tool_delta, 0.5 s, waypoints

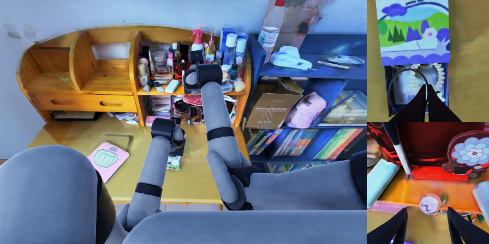R 44 410 604, -10 64 76, 99 0 13, 47. L -38 600 427, 9 93 36, 98 -1 -20, 3. Base. Camera 670, 0 71 70, 100 0 0

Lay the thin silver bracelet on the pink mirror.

R500500500500500500501 L425318465509497491497 B500500500
